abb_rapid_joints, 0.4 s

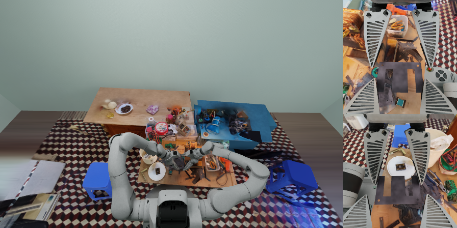R joints 59 -76 -130 -123 42 -18 47, 379 -112 259, -5 57 -82, 100 8 -1, 119. L joints -83 12 155 -124 -104 -1 -7, 378 -62 259, 5 -48 -87, -100 -9 0, 98. Camera -69 18 1460, 65 -2 -76, -1 -100 2
T_ROB_R: MoveAbsJ [58.7,-76.3,-130.3,-123.4,41.6,-18.2,46.9], vmax, fine, tool0;
T_ROB_R: g_MoveTo 119.1;
T_ROB_L: MoveAbsJ [-83.0,11.7,154.8,-123.8,-104.0,-0.6,-6.8], vmax, fine, tool0;
T_ROB_L: g_MoveTo 98.0;

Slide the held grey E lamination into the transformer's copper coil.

T_ROB_R: MoveAbsJ [58.6,-74.9,-130.4,-123.5,42.4,-18.4,45.5], vmax, fine, tool0;
T_ROB_L: MoveAbsJ [-82.9,11.8,154.7,-123.8,-103.9,-0.5,-6.8], vmax, fine, tool0;
T_ROB_L: g_MoveTo 94.5;
